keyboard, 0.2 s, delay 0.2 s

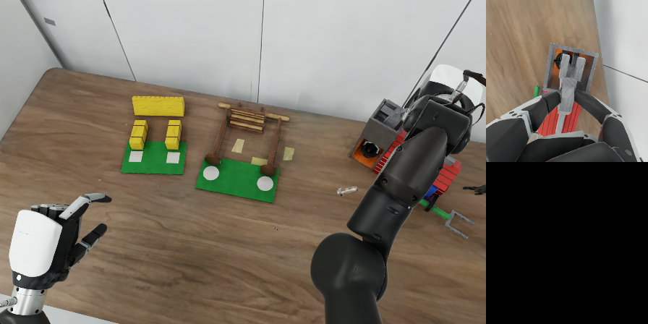R 327 569 418, -6 99 8, 44 -4 90, 13, tips -7 138 176, -4 172 170, -12 129 110, -34 125 105, -51 127 109. L -248 599 217, 61 60 52, 25 -76 60, 47, tips 55 122 171, 51 190 164, 41 132 105, 62 129 97, 78 128 96. Camera 764, 0 88 48, 100 0 0

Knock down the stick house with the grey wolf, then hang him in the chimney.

R> d1 f1 j1 x13 L> z2
